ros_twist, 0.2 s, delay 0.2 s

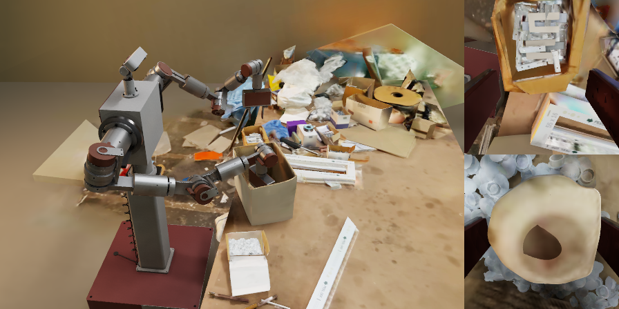R 569 -7 36, 4 5 -100, 62 -79 -1, 75. L 509 480 213, 0 0 -100, 97 25 0, 62. Camera 584 -1497 1311, -9 82 -56, 99 10 0

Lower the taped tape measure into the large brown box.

right_twist: {linear: {x: 0.005, y: -0.004, z: 0.112}, angular: {x: 0.01, y: -0.01, z: 0.00}}
right_gripper: {position: 0.075}
left_twist: {linear: {x: 0.000, y: 0.000, z: 0.000}, angular: {x: 0.00, y: 0.00, z: 0.00}}
left_gripper: {position: 0.062}
